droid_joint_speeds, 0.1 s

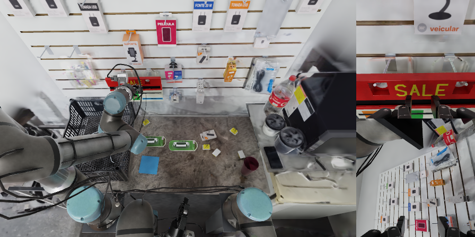R joints 184 -13 102 -31 -135 -204, 42 -68 181, 74 -32 60, 64 3 -77, 52. L joints 52 -89 138 -187 -60 -204, 563 206 427, 82 0 -57, 0 -100 0, 32. Camera -128 -32 1162, 55 0 -83, 0 -100 0

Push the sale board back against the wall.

[0.00, 0.00, 0.00, 0.00, 0.00, 0.00, 0.40, 0.09, 0.13, -0.12, -0.04, -0.07, 0.06, 0.63]
